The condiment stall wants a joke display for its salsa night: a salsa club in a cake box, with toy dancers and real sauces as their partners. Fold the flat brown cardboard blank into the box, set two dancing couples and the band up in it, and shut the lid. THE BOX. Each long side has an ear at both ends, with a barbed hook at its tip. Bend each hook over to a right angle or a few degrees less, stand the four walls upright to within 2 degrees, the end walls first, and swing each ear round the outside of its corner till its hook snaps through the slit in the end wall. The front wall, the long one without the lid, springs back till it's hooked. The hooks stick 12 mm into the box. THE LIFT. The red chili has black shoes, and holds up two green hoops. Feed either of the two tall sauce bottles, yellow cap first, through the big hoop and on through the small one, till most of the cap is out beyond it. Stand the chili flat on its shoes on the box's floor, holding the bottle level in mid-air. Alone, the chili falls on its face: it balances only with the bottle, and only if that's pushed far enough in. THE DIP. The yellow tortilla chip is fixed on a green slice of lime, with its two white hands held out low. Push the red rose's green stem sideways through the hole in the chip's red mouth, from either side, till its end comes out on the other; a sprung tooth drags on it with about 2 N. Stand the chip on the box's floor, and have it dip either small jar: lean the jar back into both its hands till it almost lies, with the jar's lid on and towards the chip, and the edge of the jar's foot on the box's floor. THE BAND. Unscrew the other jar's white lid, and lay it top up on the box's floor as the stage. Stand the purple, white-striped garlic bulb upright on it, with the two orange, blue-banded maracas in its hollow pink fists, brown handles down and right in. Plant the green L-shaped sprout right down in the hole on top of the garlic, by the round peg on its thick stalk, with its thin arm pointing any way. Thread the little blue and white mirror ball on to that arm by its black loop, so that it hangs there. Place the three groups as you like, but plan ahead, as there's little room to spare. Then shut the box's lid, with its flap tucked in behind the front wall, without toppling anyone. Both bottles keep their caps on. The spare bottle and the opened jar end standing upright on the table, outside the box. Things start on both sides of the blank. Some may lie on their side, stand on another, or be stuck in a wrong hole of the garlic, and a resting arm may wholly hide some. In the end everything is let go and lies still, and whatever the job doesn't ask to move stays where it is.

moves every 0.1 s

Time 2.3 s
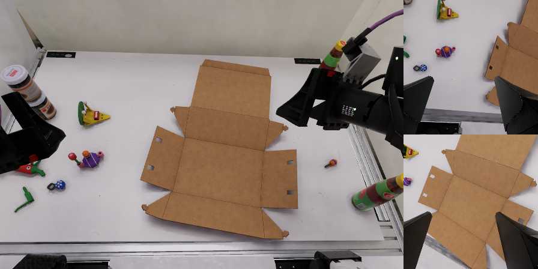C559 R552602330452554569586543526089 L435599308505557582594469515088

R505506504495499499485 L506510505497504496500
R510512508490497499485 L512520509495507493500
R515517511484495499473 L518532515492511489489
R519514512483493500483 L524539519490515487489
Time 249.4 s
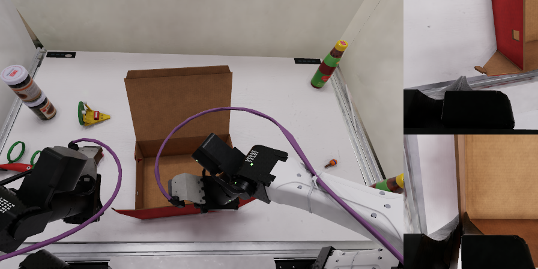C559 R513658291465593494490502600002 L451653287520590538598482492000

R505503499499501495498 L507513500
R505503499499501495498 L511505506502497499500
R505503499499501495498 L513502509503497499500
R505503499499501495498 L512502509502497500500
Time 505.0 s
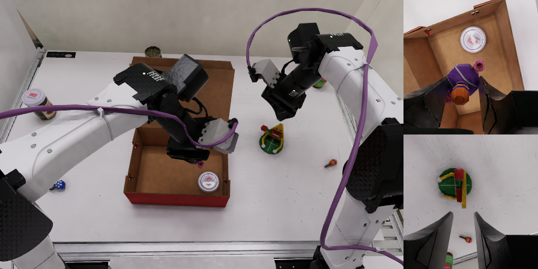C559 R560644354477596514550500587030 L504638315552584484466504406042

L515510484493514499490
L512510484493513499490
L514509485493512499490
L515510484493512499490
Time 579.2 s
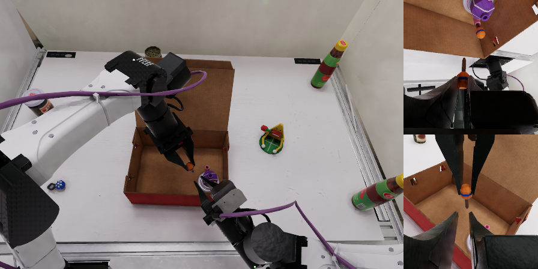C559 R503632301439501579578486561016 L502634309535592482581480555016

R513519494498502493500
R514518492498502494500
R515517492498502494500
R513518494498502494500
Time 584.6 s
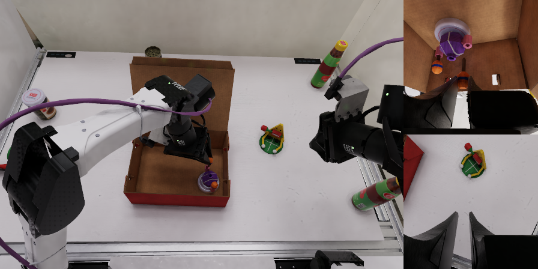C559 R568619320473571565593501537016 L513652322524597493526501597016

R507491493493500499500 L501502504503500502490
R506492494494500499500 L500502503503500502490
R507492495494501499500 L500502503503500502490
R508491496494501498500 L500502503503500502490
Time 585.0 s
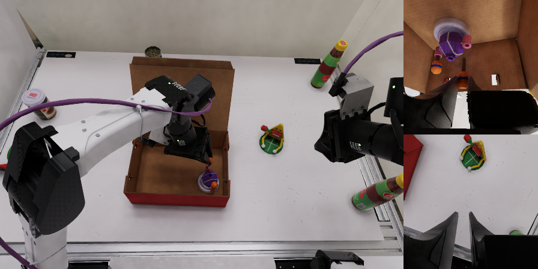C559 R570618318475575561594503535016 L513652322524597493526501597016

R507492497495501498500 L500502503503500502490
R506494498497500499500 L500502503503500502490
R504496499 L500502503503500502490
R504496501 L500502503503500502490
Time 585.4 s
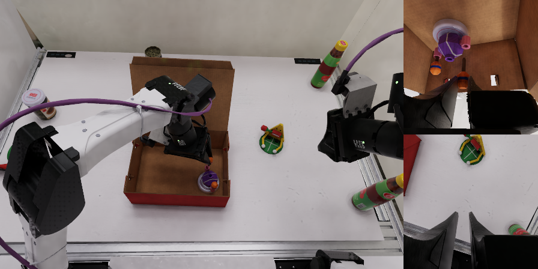C559 R571617317476578558594504534016 L513652322523597494526500597016

R502495502 L501501502
R502495503
R502495503
R502495503
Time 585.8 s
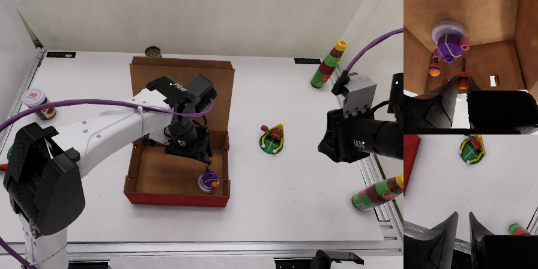C559 R571618317476578558594504534016 L513652322522597495526499597016

R502494503
R502495503
R501495503
R500496502
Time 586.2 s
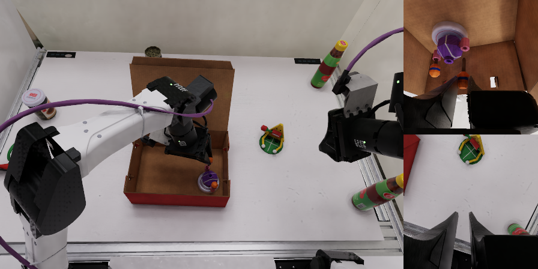C559 R571617317477578558594503534016 L513652322522597495526499597016

R500496502
R500496502
R500496502
R500496502
R500496502
R500497502
R499499501
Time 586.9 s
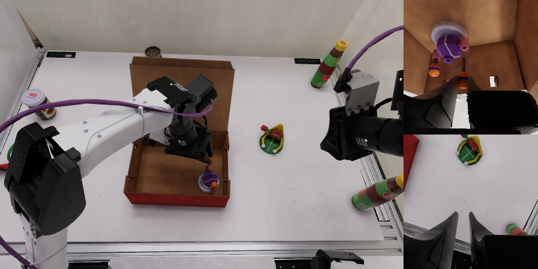C559 R572616318477578559594502534016 L513652323522597495526499597016

hold
R498500500
R498500500
R498500500
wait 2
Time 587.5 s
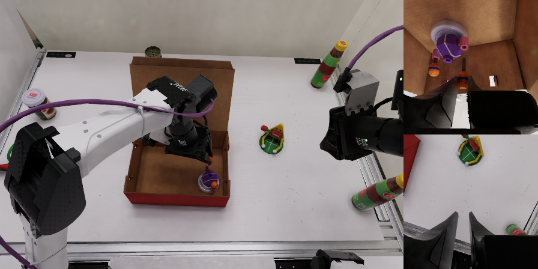C559 R572616318476578558594503534016 L513652323522597495526499597016

hold
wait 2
L498502501
L497505502
L496507502
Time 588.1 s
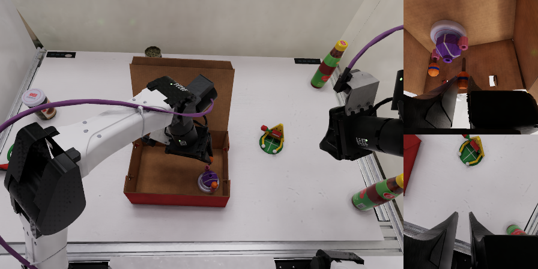C559 R571616318476577558594503535016 L513652323523597496526498597016

L495509502
L494509501
L494509501
L494507500
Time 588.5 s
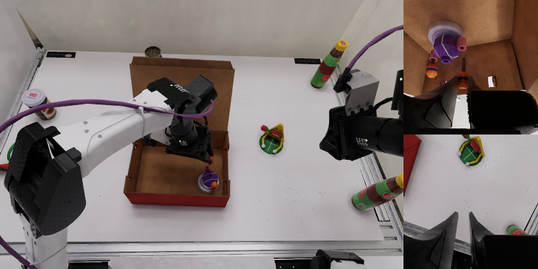C559 R571616318476577558594503535016 L513653323523597497526497597016

L494507500
L494507499
L494507499
L494507498
L494507499
L494507498
L494507499
L494507499
L493507499
L494507499
L494507499
L494507499
L494506499
L494506499
L495506498
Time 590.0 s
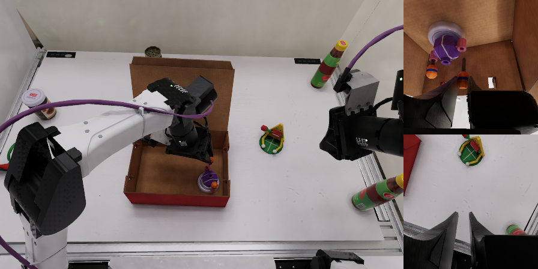C559 R571616318476577558594503535016 L513653323523597496526497597016

L495505499
L495505499
L496504499
L496504499
L496504499
L496504499
L496504499
L496504499
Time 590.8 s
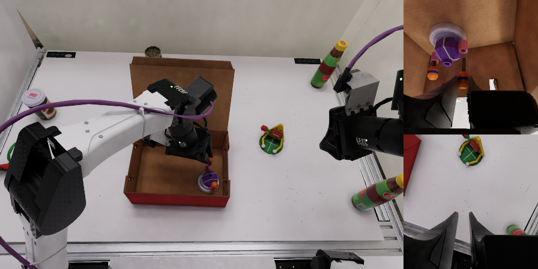C559 R571616318476577558594503535016 L513654323522597496526498597016

L497503500
L497501501
L498500502
L498500502
L498500502
L497500503
L498500503
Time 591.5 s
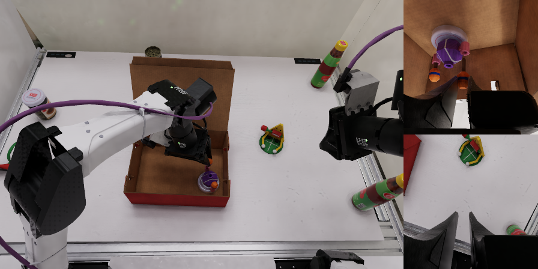C559 R571616318476577558594503535016 L512654323522597495526499596016

L498500503
L498500502
L499500502
L499500502
L499500502
L499500502
L499499502
L499499502
hold
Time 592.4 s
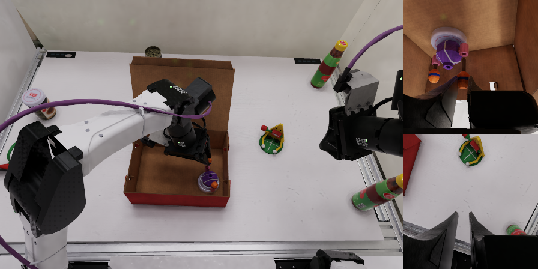C559 R571616318476577558594503535016 L512655323522597495526499596016

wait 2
L500502500
L499505500499500500490
L499505500
L499507499498500501490
L499509499
L499507498
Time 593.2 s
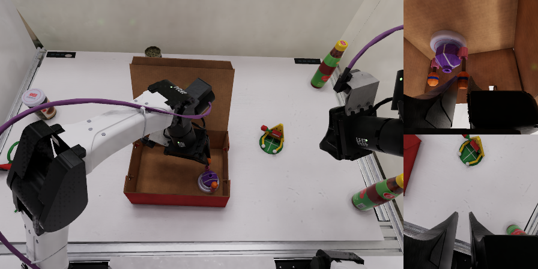C559 R571616318476577558594503535016 L512656323521598494526500597016

L500505498
L500502498
L500502498
L500502498
L500502498
L500502498
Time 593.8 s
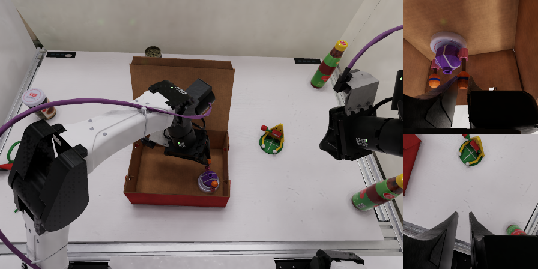C559 R571616318476577558594503535016 L512657323521598494526500597016

L500502498
hold
hold
hold
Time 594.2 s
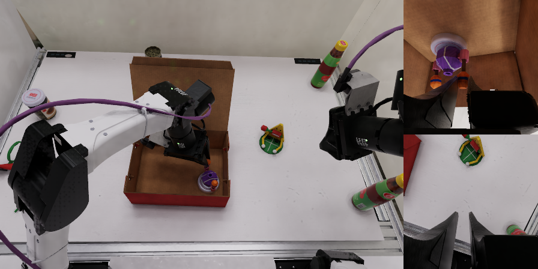C559 R571616318476577558594503535016 L511657323521598494526500597016

hold
L500501499
L500503500
L500506500
L501506500
L501505500
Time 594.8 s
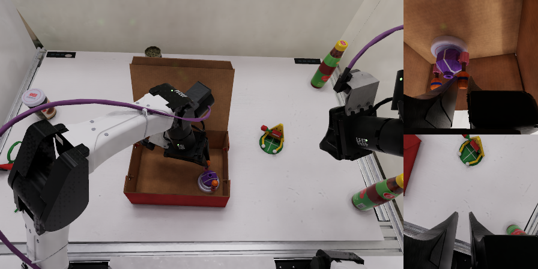C559 R571616318476577558594503535016 L511659323521598494526500597016

L501503500
hold
hold
hold
L501501500499500500514
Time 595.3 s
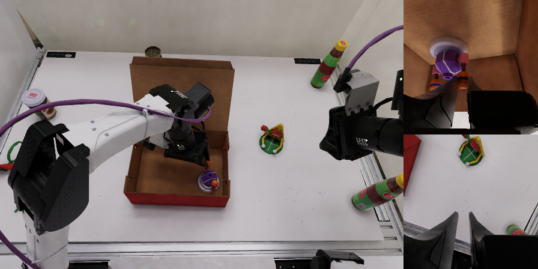C559 R571616318476577558594503535016 L511659323521598494526500597016

L501501500499500500511
L501500500499500500510
hold
L501497500
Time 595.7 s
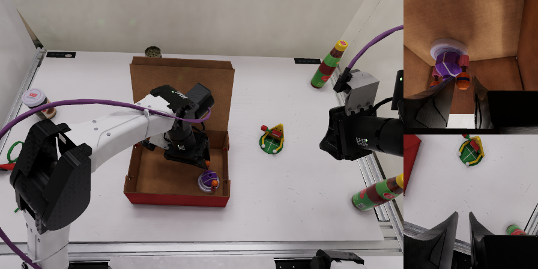C559 R571616318476577558594503535016 L511660323520598494526501596027

L501497501
L501492501
L501487501
L501477501
L500468501
L499458499
L497452497
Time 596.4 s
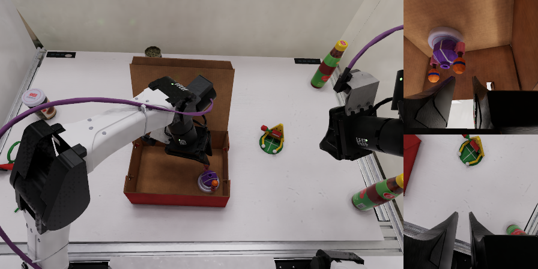C559 R571616318476577558594503535016 L512653324522598495526499596027

L496448496
L495447494
L493457493
L492469491497500503500
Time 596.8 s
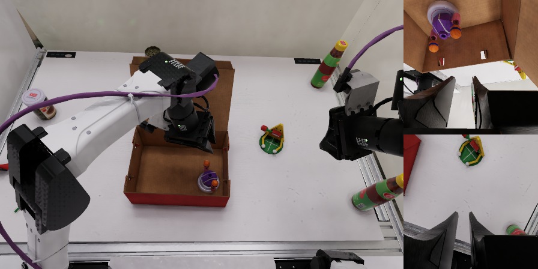C559 R571616318476577558594503535016 L513638325524597498526496596027

L491484491496500503500
L493494492496500503500
L494498494497500503500
L496497497
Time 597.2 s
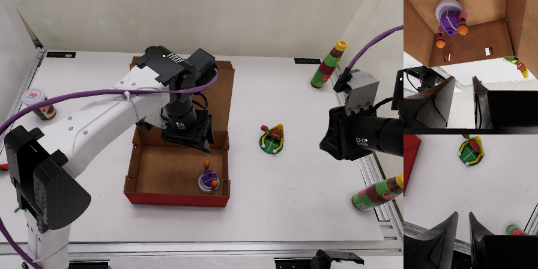C559 R571616318476577558594503535016 L512636324522598495526499596027

L498497498
L498495499
L498495499
L498495499
L499495499
L499495499
L499495499
L499495499
L499495499
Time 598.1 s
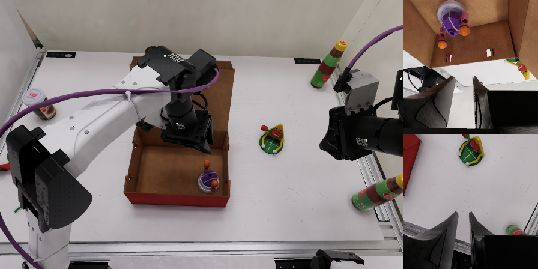C559 R571616318476577558594503535016 L512636323521598494526500597027

L499495499
L499497499
hold
hold
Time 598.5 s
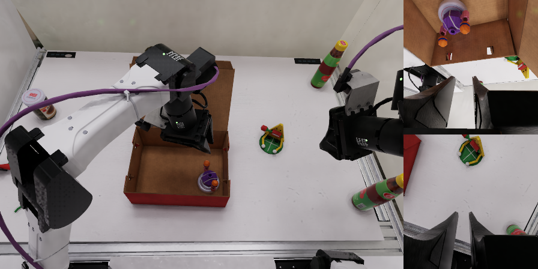C559 R571616318476577558594503535016 L512635323521598494526500597027

hold
hold
R492499499499502504500 L484501500501502500500
R484499497499505509500 L470503499502505501500
R484499497499505509500 L469503498502505501500
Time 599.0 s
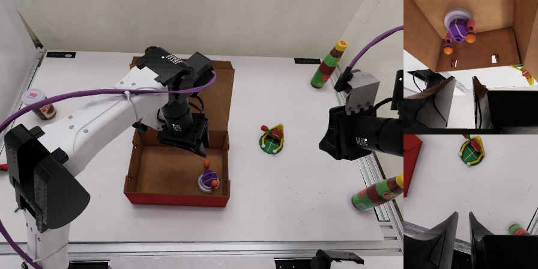C559 R570616318475577558594506532016 L507639322517598490528505596027

R474500493498506511506 L463494501506507498500
R466499488498507513506 L463487501509509496500
R458499484498508514505 L456489499509511497500
R457499482498510514500 L452491500509512498500
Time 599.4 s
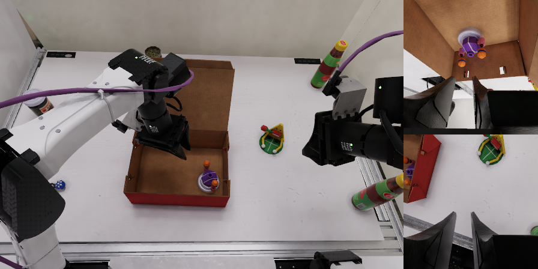C559 R560617314469577556594516530022 L495639321517598491533503594027

R458500482498512513500 L452494500510512499500
R459501482497513512500 L451497499510513499500
R473501489498512509500 L466496499509510499500
R474500490498513508506 L466495500509510499500
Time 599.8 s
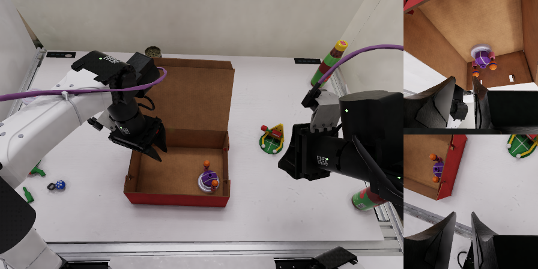C559 R548618307464576555593526525022 L482639319516598493541500591027

R473501489498514507506 L464496499509511500500
R465502484498513507505 L455499496508511501500
R474501488499511507500 L463497498507508501500
R477501491499514506500 L464496498508509501500
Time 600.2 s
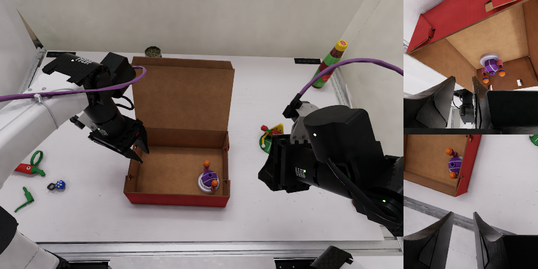C559 R538620302463576553593531519028 L471639319516599496547497588027

R475501491499515506500 L463497496508510501500
R466501486499514506500 L454500493507511502500
R474502490499512505500 L463498496507508502500
R476502494498516505500 L463497497508509502500
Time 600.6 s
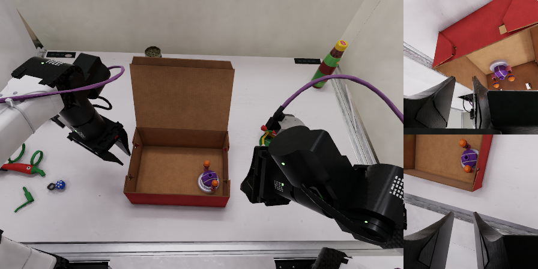C559 R528621296464577553593534513028 L460639317514599498552494585027

R475500494498518505500 L463499495507510503500
R467500490497518505500 L455500492507510503500
R474496493499514505500 L463499495507507503500
R484494501500515505500 L463499494507509503500
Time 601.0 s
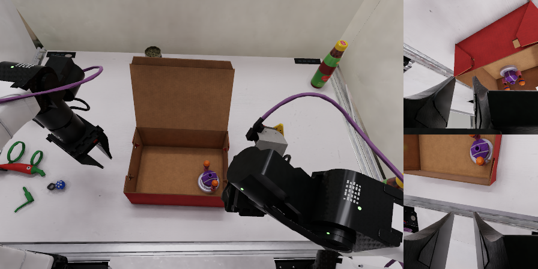C559 R519625292468579552593535504028 L450640315513599499556493583027

R492494506500515504500 L462499493507510504500
R490496507500514503500 L454501491506510504500
R492496506500511502500 L463500494506507504500
R495498506501507502500 L463500493506508505500
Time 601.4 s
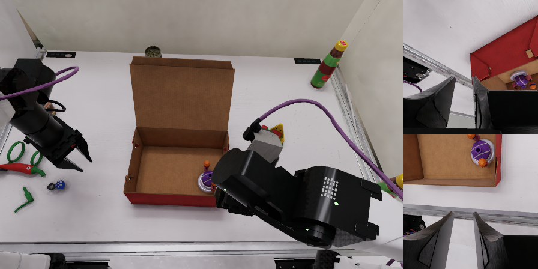C559 R516627293473580553592537491028 L438640313510599502561492579027

R499497508503505502500 L463500493506509505500
R499497510503504502500 L455501491506509505500
R499498509503503502500 L463500494506507505500
R500499508503503501500 L463500494506508506500
